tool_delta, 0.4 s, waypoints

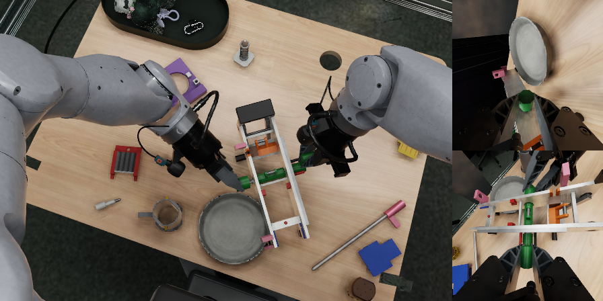R 146 850 233, -36 90 -23, -28 13 95, 10. L 28 876 197, 67 50 -55, -17 82 54, 24. Camera 937, 0 96 29, 100 0 0

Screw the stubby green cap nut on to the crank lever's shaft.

R501499500500500500490 L501497500500499499476
